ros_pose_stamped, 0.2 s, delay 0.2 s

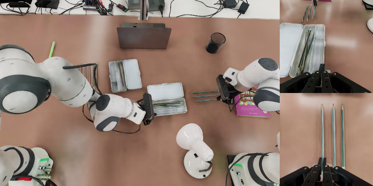R 362 -437 25, -3 16 -99, 99 14 -1, 6. L 252 -65 39, 9 -66 -75, -99 -13 -1, 0. Camera -23 14 965, 39 0 -92, 3 -100 1
right_pose: {position: {x: 0.3616, y: -0.4369, z: 0.0248}, orientation: {x: -0.653, y: -0.753, z: -0.050, w: 0.063}}
right_gripper: {position: 0.0057}
left_pose: {position: {x: 0.2518, y: -0.0647, z: 0.0395}, orientation: {x: 0.702, y: -0.617, z: 0.270, w: 0.233}}
left_gripper: {position: 0.0000}

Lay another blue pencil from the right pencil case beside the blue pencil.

right_pose: {position: {x: 0.3654, y: -0.4317, z: 0.0182}, orientation: {x: -0.653, y: -0.752, z: -0.058, w: 0.069}}
right_gripper: {position: 0.0000}
left_pose: {position: {x: 0.2490, y: -0.0617, z: 0.0326}, orientation: {x: 0.704, y: -0.618, z: 0.261, w: 0.232}}
left_gripper: {position: 0.0003}
